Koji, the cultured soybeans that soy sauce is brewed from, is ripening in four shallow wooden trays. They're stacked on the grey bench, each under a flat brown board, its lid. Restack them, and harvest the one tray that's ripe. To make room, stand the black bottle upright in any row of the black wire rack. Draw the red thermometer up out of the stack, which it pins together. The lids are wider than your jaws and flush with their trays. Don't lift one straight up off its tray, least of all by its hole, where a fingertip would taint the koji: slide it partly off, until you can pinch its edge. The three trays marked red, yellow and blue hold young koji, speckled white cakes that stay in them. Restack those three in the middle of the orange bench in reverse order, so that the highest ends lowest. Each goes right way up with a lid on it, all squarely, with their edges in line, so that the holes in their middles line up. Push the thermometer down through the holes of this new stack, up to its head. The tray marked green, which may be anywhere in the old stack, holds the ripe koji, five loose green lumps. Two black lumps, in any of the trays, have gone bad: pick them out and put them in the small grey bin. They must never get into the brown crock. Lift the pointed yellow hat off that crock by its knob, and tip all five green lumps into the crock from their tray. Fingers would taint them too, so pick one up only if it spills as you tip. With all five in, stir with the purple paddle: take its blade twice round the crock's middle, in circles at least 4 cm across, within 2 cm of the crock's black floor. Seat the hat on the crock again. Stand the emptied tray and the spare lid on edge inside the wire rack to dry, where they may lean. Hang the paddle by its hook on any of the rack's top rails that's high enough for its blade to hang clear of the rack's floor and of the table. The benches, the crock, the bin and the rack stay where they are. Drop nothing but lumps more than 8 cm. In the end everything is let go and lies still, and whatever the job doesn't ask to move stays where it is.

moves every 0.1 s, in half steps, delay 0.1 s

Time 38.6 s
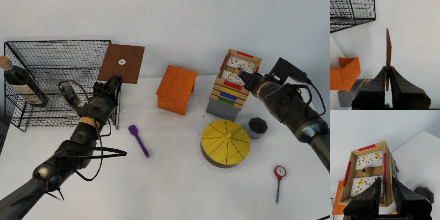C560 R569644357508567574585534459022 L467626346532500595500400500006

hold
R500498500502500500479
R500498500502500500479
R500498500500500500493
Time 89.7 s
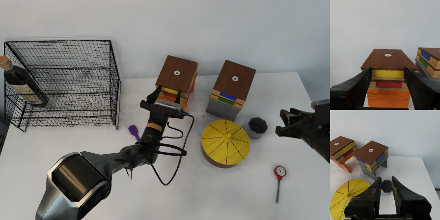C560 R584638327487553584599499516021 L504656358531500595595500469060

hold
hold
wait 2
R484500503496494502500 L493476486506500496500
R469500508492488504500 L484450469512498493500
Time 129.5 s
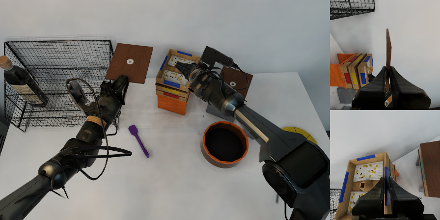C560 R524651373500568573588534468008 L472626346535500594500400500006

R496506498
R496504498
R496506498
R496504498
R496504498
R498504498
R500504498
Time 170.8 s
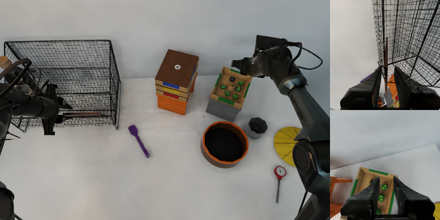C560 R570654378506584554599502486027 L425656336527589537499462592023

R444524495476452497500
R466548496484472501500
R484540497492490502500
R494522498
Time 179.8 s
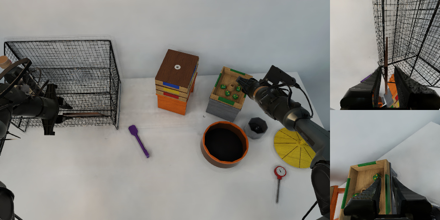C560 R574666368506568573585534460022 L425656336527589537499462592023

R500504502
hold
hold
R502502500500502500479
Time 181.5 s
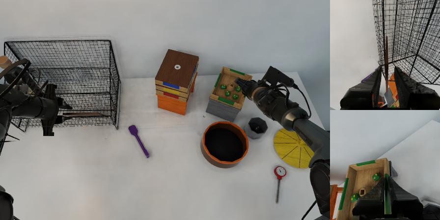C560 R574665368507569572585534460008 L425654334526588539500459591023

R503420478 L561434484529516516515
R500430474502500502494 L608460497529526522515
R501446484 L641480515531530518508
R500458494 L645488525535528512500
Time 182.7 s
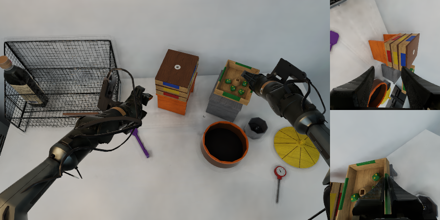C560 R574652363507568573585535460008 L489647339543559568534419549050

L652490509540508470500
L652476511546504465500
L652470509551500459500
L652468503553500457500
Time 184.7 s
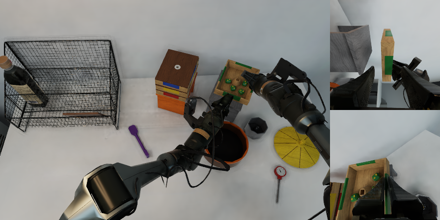C560 R574652363507568573585534460008 L549651344560499580500400499050

L509498511
L519498523
L524500534
L524504538
L515508525
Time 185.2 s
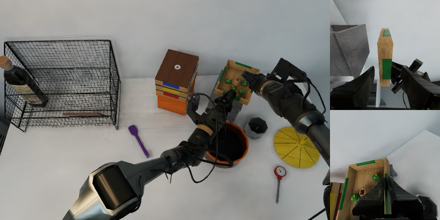C560 R574652363507568573585534460008 L552650348560497580499400498050

L507508510
L504508502
L502506500
L502504498
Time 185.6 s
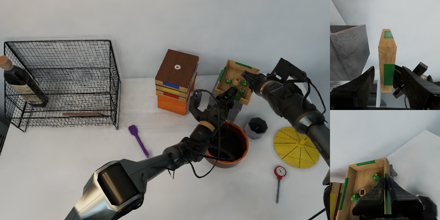C560 R574652363507568573585534460008 L553651351560498580499400498050

L502504498
hold
hold
hold
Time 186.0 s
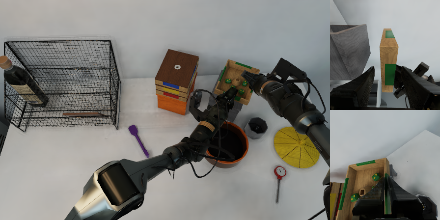C560 R574652363507568573585534460008 L554652351560499580500400499050

hold
hold
L500498500500500500460
L500498500500500500460
L500498500500500500466
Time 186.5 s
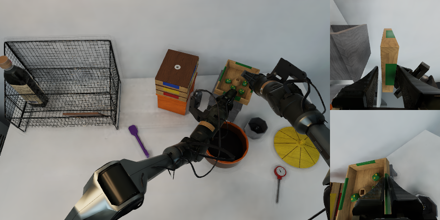C560 R574652363507568573585534460008 L554652351560499580500400499024

L500498500500500500478
L500498500500500500478
L500498500502500500478
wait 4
R500500500500500500514
R500500500500498500512
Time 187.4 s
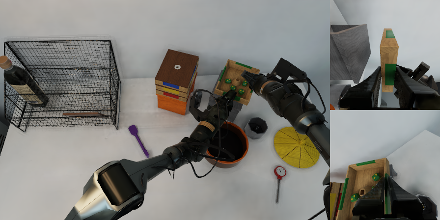C560 R574652363507568573585534460010 L554652351560499580500400499024

R500500500500498500507
hold
L500494500
L500494500
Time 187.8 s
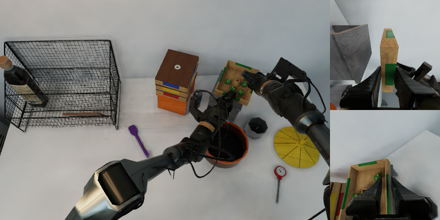C560 R574651364507568573585534460018 L554653351560500580501400499024

L500496500
L500496500
L500496500
L500496500
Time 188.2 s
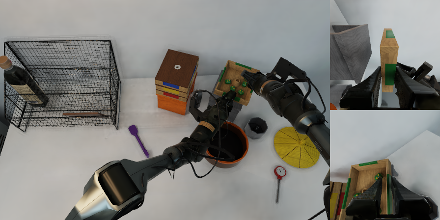C560 R574651364506567574585535461018 L554653351560500580501400499024

L500496500
L500496500
L498496500
hold
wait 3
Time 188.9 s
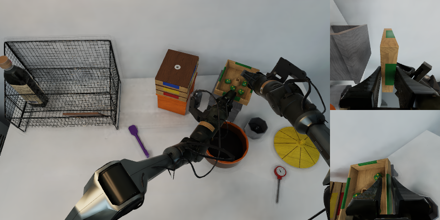C560 R574651364506567574585535461018 L554652351560499580500400499024

hold
R504494498
R506484496
R521462491500502500507
R533442486498504500507
R567468460486506493500
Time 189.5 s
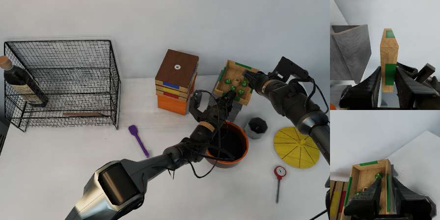C560 R575648363506568574585535461023 L554652351560499580500400499024

R590506433473506488500
R603548416461504484516 L499472484500502496490
R606576408453500479516 L498446468498504492490
R600592408451496481507 L498454436492506496490
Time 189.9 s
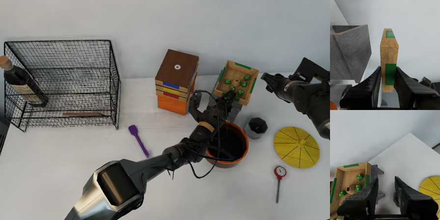C560 R589648353512576564586524455036 L553651350560499580500400499024

R598598408451494483500 L504470406486510497490
R594594406453494487500 L501498382480512503490
R592592403454494491500 L496516375476512505490
R596586406466500500500 L484524375476512507490
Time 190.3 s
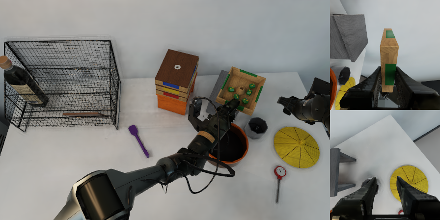C560 R605661338519587545589504455040 L552645335564503577499400505024

R598578406476504507500 L475524378476510507490
R564552438486504507500 L465526382475510509490
R530530472494500504500 L457530383475510509490
R506516494 L450536393469512512490
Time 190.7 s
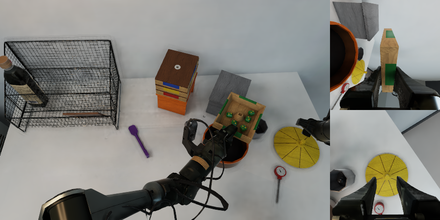C560 R619671324518593533588500453040 L547647315568514572503401516024

R502512498 L448540401463514516490
R500512498 L464528434455518515490
R500512498 L478514463451520515490
R502510498 L489500481453522515490
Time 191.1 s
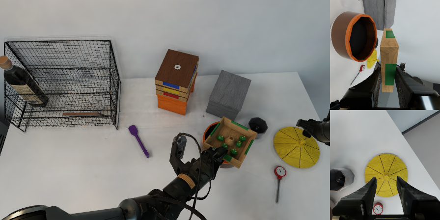C560 R619671324518592534589499454040 L539650301572532561512407534024

R502508498 L488486493455522515490
R502504498 L487472489457524513490
L483464485459526512490
L483466479459522508490
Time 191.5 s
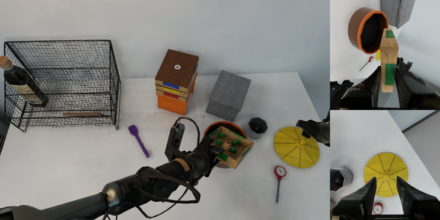C560 R619673324517593533589500454040 L536647300575550544523419554024

L485470477460520502490
L499490482456510497490
L511510489454504493490
L520512493457496489490
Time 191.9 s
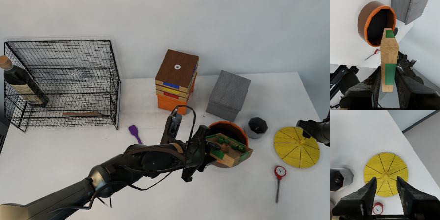C560 R620673324517593533589500454040 L534642299577558527528431567024

L522512495457494487490
L522506499459490485490
L520502503461488484490
L518502507461486484490
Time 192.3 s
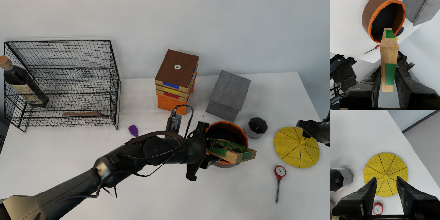C560 R620673324517593533589500454040 L536643301579557521518446582024

L516502507461484486490
L516502507461484486490
L515502509461484484490
L513504509461486484490
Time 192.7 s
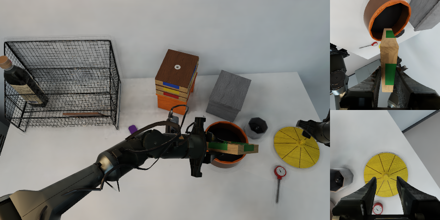C560 R620673324517593533589500454040 L537644304581555521506457590024

L511502509461486484490
L507504508461486484490
L506506506459484483490
L504504508461486482490
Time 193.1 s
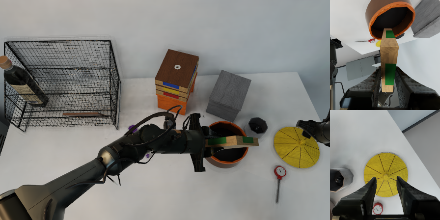C560 R620673324517593533589500454040 L537644307582552522492473596024

L504504508461486482490
L504504508461486482490
L505506508459486481490
L505506508459484481490
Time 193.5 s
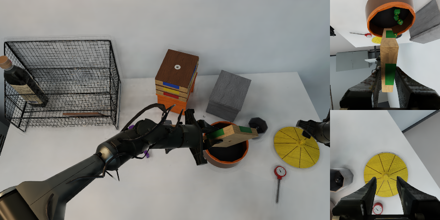C560 R620673324517593533589500454040 L536643312585548524478490597024

L504508508459484483490
L504508506459484483490
L504510506459482483490
L506510506461482484490
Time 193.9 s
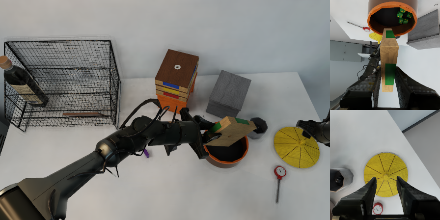C560 R620673324517593533589500454040 L535643315585546526468506594024

L504510508461482486490
L504510504471488488490
L504510500478496493490
L506510496486500495490
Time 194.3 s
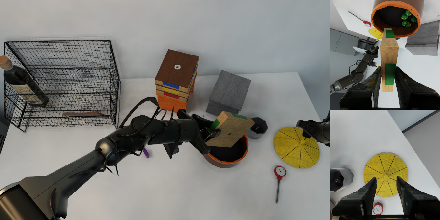C560 R620673324517593533589500454040 L534643317585545528460521589024

L508510495488502495490
L509508491490504495490
L509508491490504495490
L509504491492504496490
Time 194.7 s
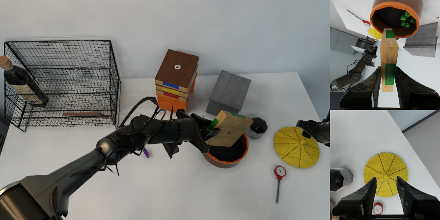C560 R620673324517593533589500454040 L534644317585545528458523588024

L506502492494504498490
L504500494
L502498498
L502496500
